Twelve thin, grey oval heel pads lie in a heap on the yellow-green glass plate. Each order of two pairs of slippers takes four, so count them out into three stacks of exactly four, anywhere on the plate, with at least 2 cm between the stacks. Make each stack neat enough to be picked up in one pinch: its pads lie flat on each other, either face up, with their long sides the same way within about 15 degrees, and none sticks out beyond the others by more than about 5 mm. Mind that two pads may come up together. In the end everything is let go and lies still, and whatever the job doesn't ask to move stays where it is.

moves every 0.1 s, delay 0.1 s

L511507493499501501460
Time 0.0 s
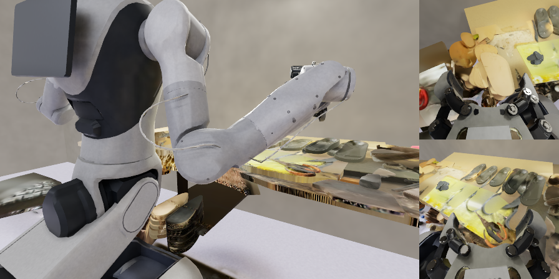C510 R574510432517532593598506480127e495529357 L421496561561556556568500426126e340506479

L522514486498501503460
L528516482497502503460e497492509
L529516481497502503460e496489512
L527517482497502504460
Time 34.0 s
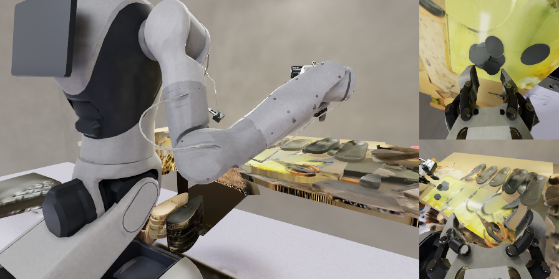C510 R574510432517532593598506480127e495529357 L492551524527596511468520407048e406453516

L496509504498497496500
L497505503499498497500
L498505501
L499506502
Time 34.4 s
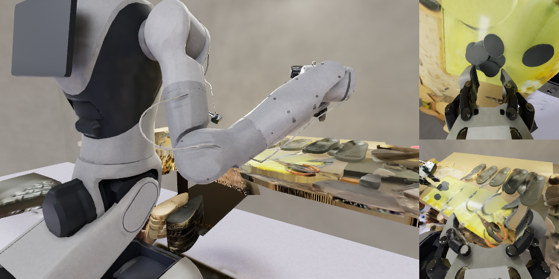C510 R574510432517532593598506480127e495529357 L491554524531595509471518406048e403456517

L499507502
L500506500
L501505500
L501505501
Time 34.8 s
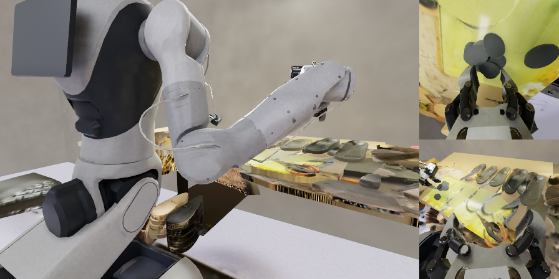C510 R574510432517532593598506480127e495529357 L491556525531595509471518406048e403457517

L500503501
hold
hold
hold
L500501500500500500479
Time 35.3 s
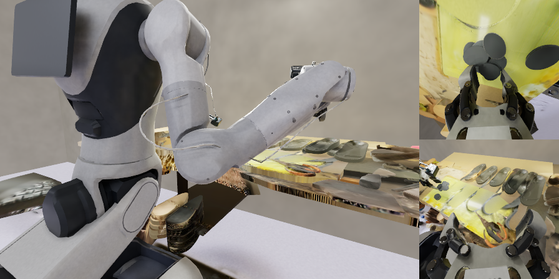C510 R574510432517532593598506480127e495529357 L491557525531595509471518406048e404458516

L500501500500500500479
L500500500500500500487
L500500500500500500488
L500500500500500500488
L499494499
L498488499
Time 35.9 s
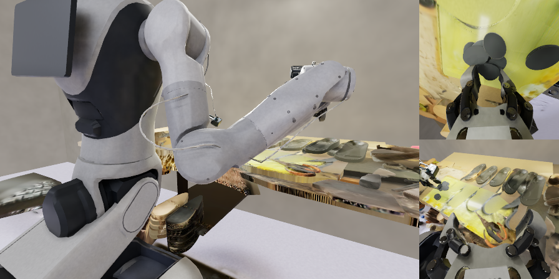C510 R574510432517532593598506480127e495529357 L491557525531595509471518406041e404457517

L498481497499494501490
L499477494498488501490
L502479490498486501490
L502483490497485502490
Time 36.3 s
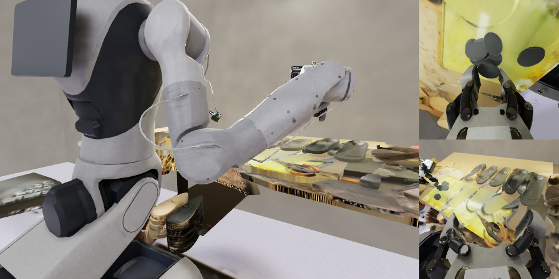C510 R574510432517532593598506480127e495529357 L490550523528596510482516403041e403454517

L503485488497485502490
L503485487497484501490e503503499
L503486486497484501490e503504499
L503487485496484501490
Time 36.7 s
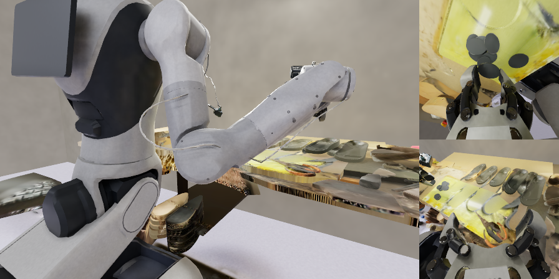C510 R574510432517532593598506480127e495529357 L490544518521597513509511401041e405454516

L503487485496485502490
L503487486497485502490
L503491492499491500490
L502495497
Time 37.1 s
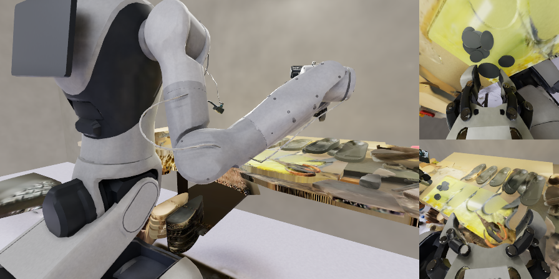C510 R574510432517532593598506480127e495529357 L491540513517598513527508404041e407454515

L501498500
L501498501
L500498501
hold
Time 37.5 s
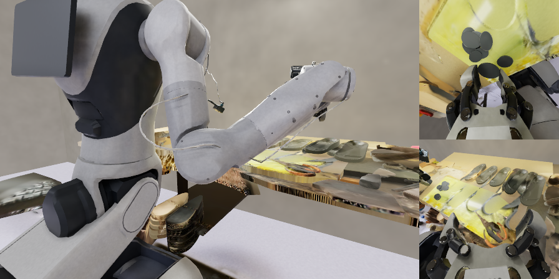C510 R574510432517532593598506480127e495529357 L491540512517598512527508404041e407454515

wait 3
L500506493498493500490
L500512485497485501490
L501516479496484501490
L502516478496484500490
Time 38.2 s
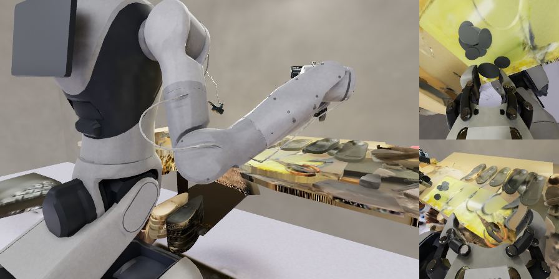C510 R574510432517532593598506480127e495529357 L491542509514598512542505409041e408456515

L501518481496483500490
L501518483496485500490
L501512489497491500490
L501510492498495500490
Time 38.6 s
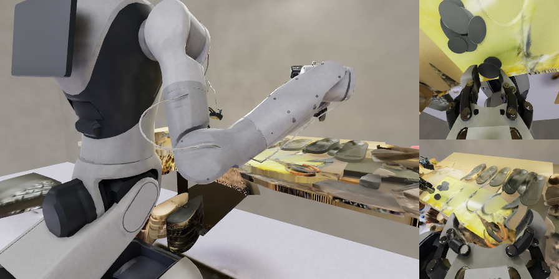C510 R574510432517532593598506480127e495529357 L491549503512599511561501421041e410463513

L501511495499495500490
L500512495499496501490
L501510496499497500490
L501508496499497500490
